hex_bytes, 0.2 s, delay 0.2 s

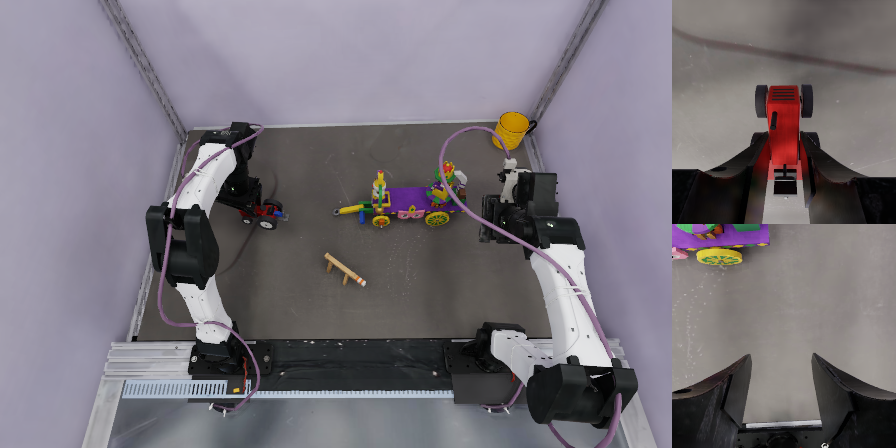R 333 776 410, 2 80 60, 100 0 -4, 53. L -254 834 520, -20 98 3, 20 1 98, 24. Camera 954, -4 87 49, 100 4 0

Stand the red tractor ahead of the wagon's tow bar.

80080080080080080064E6868A48FC8058387CAFFF
